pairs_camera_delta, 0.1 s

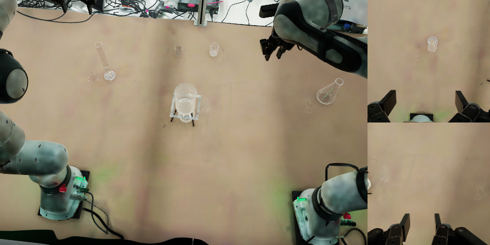R 331 -246 1028, 1 43 90, 98 -20 9, 40. L -386 -403 1016, -3 55 84, 100 6 -1, 88. Camera 1211, 2 -43 -90

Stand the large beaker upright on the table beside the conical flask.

R: position x=-39 y=+11 z=+8 rotation rx=+0.2 ry=-0.9 rz=-0.4 grip=-1
